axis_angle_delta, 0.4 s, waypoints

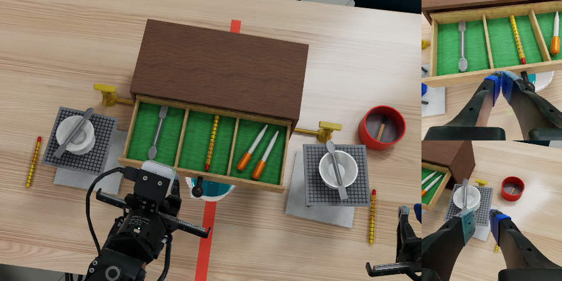R 224 -270 251, 83 23 -51, 26 -97 0, 13. L 241 56 157, 81 -15 -56, -18 -98 0, 0. Camera 66 -31 899, 31 5 -95, 16 -99 0

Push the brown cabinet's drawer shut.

right position: 0.0 0.0 0.0; gripper: 1.3
left position: 3.4 0.0 -4.5; rotation: 0.36 0.89 -0.28 0.7
